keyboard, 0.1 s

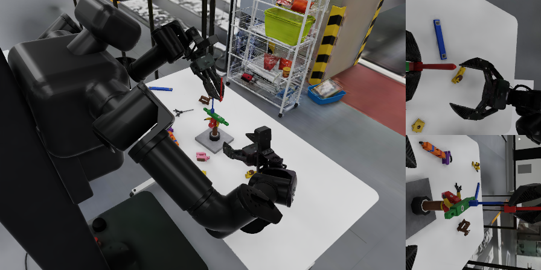R 126 785 821, -45 23 86, 89 0 46, 94. L 73 675 932, 49 71 -51, -73 1 -69, 12. Camera 924, 1 69 73, 100 -1 0

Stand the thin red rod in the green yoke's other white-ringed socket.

L> d1 f10 s3 k1 x12
